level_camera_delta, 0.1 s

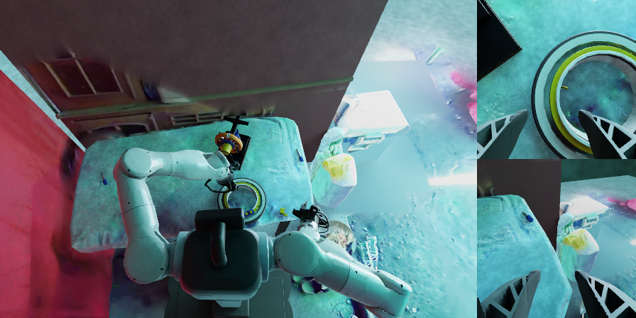R 326 1203 458, 29 51 81, 94 -1 -34, 40. L -40 1204 569, 22 96 15, 58 0 -82, 56. Camera 1320, 0 86 50, 100 0 0

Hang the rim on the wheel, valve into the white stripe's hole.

R500500500500500500499 L500505501500500501483
